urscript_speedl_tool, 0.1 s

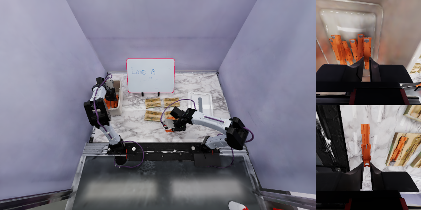R 155 889 302, -25 97 -4, -15 0 99, 22. L -362 882 556, 11 90 42, 98 -16 9, 18. Camera 957, 0 87 49, 100 0 0

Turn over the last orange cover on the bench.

speedl(in_tool([0.000, 0.000, 0.000, 0.00, 0.00, 0.00]), a=5) # right
rq_move(255) # right
speedl(in_tool([0.002, 0.001, -0.007, 0.00, 0.00, 0.00]), a=5) # left
rq_move(255) # left
